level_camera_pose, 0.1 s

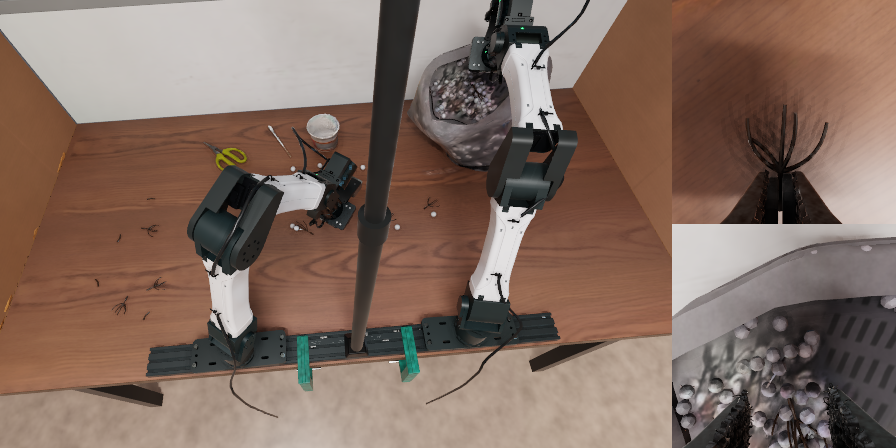R 340 590 794, 10 68 73, 99 0 -13, 33. L -10 847 522, 17 93 32, 84 3 -54, 1. Camera 879, -2 86 51, 100 2 0
R585648448510568573599500487033 L497712381517593532584503446001

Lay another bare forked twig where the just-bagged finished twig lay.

R585648448510568573599500487032 L498716378517595527584501445000
